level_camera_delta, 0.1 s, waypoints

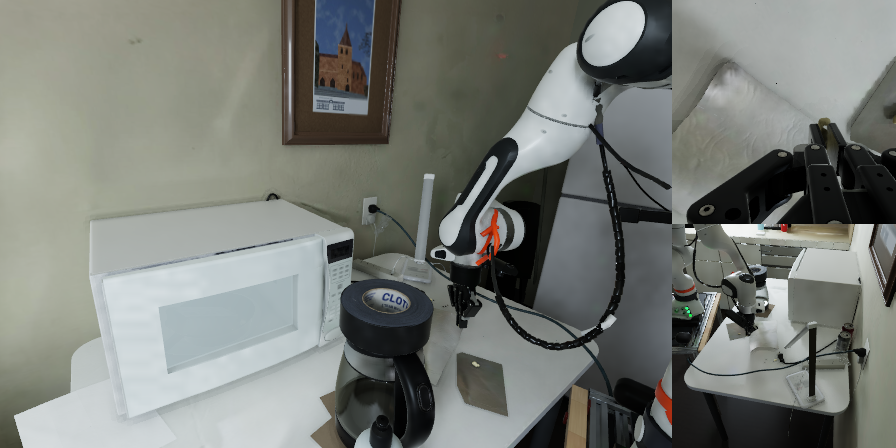R 350 489 743, 5 99 -11, 12 -11 -99, 10. Camera 551, 1 30 95, 100 -4 0

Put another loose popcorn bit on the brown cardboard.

R503491410496508497490
